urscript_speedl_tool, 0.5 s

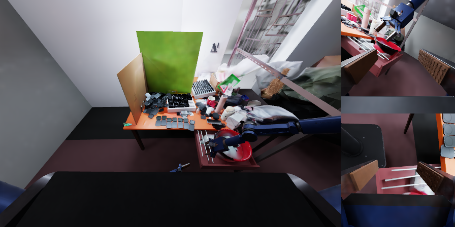R 272 733 306, -40 90 17, 16 -12 98, 75. L 147 721 164, 93 0 37, 32 -48 -81, 75. Base. Camera 843, 0 73 68, 100 0 0

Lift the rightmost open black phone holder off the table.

speedl(in_tool([0.000, 0.000, 0.000, 0.00, 0.00, 0.00]), a=5) # right
rq_move(1) # right
speedl(in_tool([0.000, 0.000, 0.000, 0.00, 0.00, 0.00]), a=5) # left
rq_move(0) # left
set_base([0.046, -0.014, 0.023])
